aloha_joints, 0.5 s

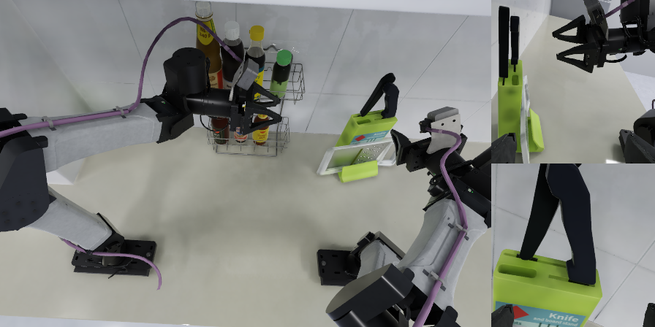R joints -46 43 32 -12 -55 -37, 263 -386 274, 96 18 -22, 24 -92 31, 69. L joints -39 89 59 24 53 -9, 252 -66 327, -3 -100 -6, -97 2 22, 57. Camera -110 -12 716, 51 0 -86, 4 -100 3
[-0.673, 1.554, 1.037, 0.425, 0.926, -0.155, 0.63, -0.802, 0.751, 0.561, -0.208, -0.954, -0.648, 0.77]

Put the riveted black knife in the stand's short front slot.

[-0.673, 1.554, 1.037, 0.425, 0.926, -0.155, 0.65, -0.811, 0.757, 0.553, -0.206, -0.948, -0.647, 0.78]
